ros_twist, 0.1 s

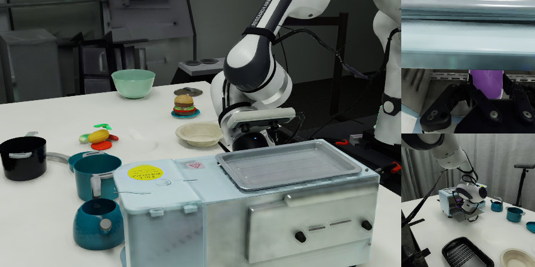R 666 282 91, 17 85 -50, 98 -18 2, 53. Camera 1199 965 578, -45 -82 -36, -88 48 0

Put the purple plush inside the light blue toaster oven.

twist: {linear: {x: 0.000, y: 0.000, z: 0.000}, angular: {x: 0.00, y: 0.00, z: 0.00}}
gripper: {position: 0.014}
